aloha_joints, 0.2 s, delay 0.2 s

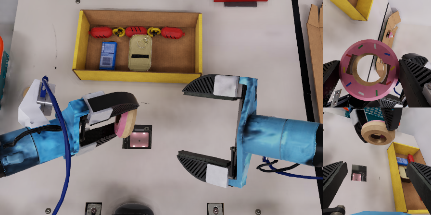R joints 4 65 -44 64 64 63, 224 -70 369, 26 82 -50, 93 -8 35, 95. L joints -22 63 -39 -72 38 -5, 241 42 352, 42 -78 -45, 27 -37 89, 80. Camera 122 -29 834, 27 1 -96, 0 -100 -1
[-0.377, 1.106, -0.672, -1.251, 0.664, -0.083, 0.83, 0.062, 1.129, -0.777, 1.114, 1.111, 1.094, 0.99]

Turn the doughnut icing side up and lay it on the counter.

[-0.403, 1.187, -0.713, -1.119, 0.667, 0.129, 0.41, 0.002, 1.112, -0.879, 0.789, 1.114, 0.782, 1.00]
